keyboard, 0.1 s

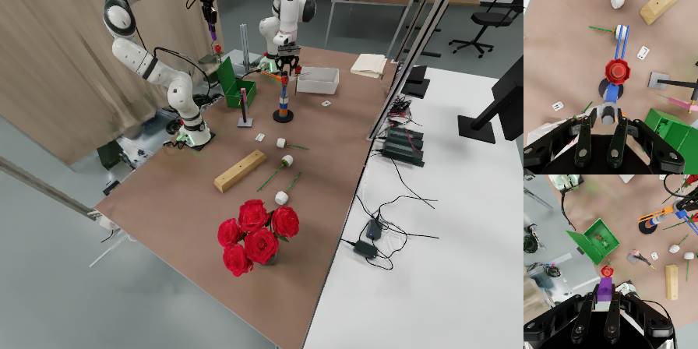R -293 361 1287, -4 100 -4, 58 -1 -81, 29. L 119 573 1173, -1 100 0, -100 -1 -6, 46. Camera 882, -4 80 60, 100 5 0

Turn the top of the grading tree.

R> x29 L> r3
